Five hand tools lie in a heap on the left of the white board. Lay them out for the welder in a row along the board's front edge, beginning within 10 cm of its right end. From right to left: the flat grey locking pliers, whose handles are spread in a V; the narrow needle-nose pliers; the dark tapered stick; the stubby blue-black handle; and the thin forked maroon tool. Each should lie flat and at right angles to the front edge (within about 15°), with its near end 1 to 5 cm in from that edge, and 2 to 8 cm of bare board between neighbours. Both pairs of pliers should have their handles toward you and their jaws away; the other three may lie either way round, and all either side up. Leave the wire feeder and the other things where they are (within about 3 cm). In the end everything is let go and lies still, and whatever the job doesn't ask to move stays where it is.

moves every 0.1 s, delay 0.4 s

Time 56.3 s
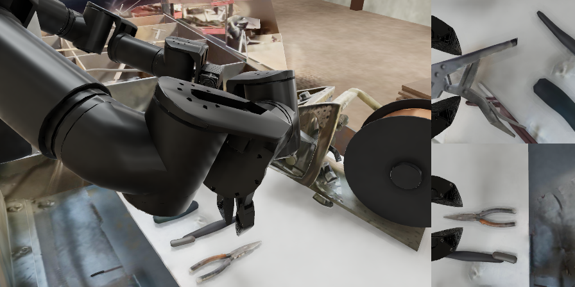C531 R505639391499600498445501583034e484550323 L495650464500600499404501527067e415566494

L509503489500506500490
L504507495
L502511498
L500512497
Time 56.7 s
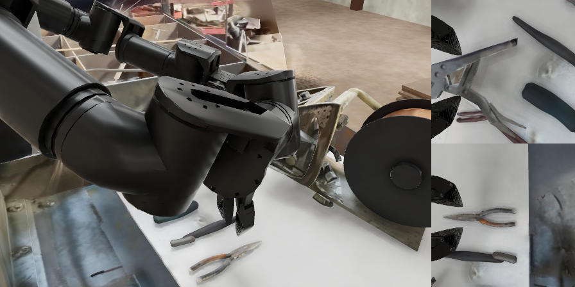C531 R505639391499600498445501583034e484550323 L500652456500600498409501542067e421564488

L499510497500502500490
L500508497
L500507498
L500507498
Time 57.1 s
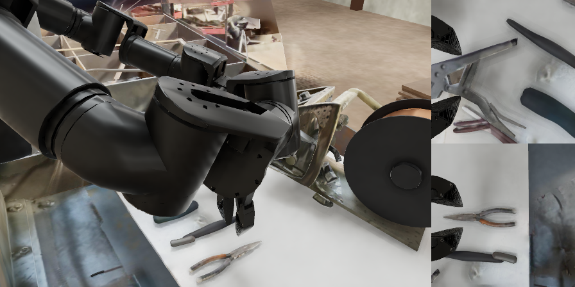C531 R505639391499600498445501583034e484550323 L502655455501600498410501544067e424563483

L499505498
L499504498
L500505498
L500505498
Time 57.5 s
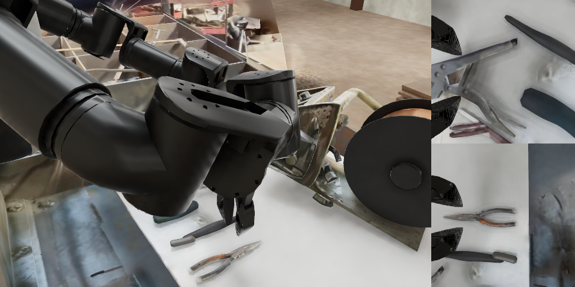C531 R505639391499600498445501583034e484550323 L502658454501600498411502546067e424564482

L499503498500500500518
L499501498500501500518
L499500498500501500516
L499501499500500500508
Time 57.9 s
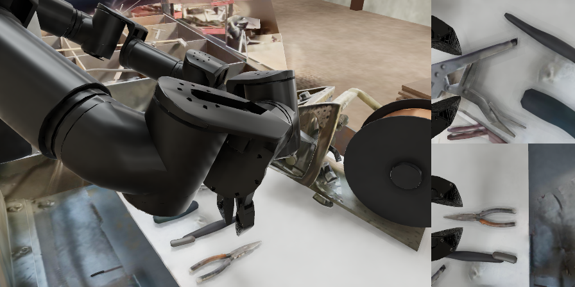C531 R505639391499600498445501583034e484550323 L502660454501600498411502546067e424564481

hold
hold
hold
hold
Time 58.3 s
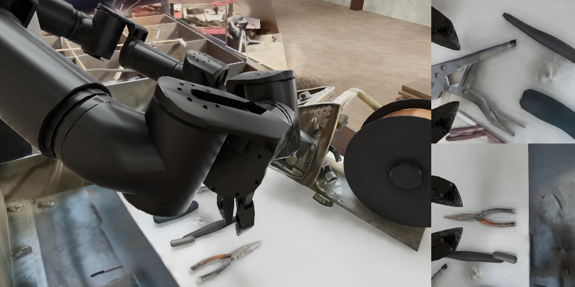C531 R505639391499600498445501583034e484550323 L502660454501600498411502546083e424564480

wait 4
R500502513501497498540 L500489500
R499504526502493497540 L500478500
R497504536504492497540 L503469500
R498503536504492496524 L503467501
R498503534503492496512 L502468501
